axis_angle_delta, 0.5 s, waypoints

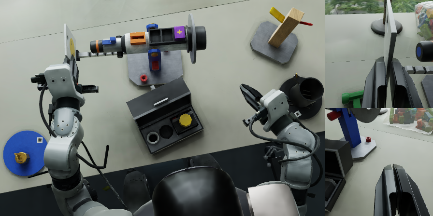R 248 -188 115, 88 40 -26, 42 -91 0, 0. L 382 184 173, 96 -13 -26, -13 -99 0, 4. Camera 77 42 933, 20 -4 -98, -21 -98 0

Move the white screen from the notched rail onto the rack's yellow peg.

right position: 0.0 0.0 0.0; rotation: 0.58 0.32 0.74 0.1
left position: 0.2 1.6 0.1; rotation: -0.12 -0.93 0.34 0.3; gripper: 0.0
